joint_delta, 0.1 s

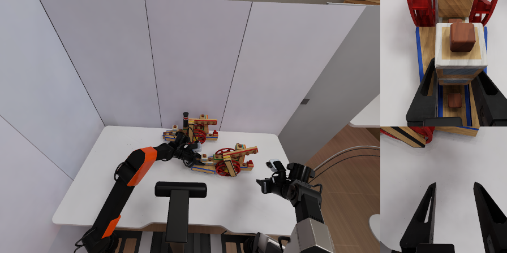R joints -25 67 -52 41 26 -27, 223 -349 149, 61 17 -77, 19 -98 -7, 40. L joints -39 134 -98 5 -43 32, 361 -100 64, -2 -86 -50, -100 1 3, 31. Camera -100 -13 808, 70 -1 -72, 3 -100 4

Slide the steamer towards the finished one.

R539489484485485521501 L500500500500500500469
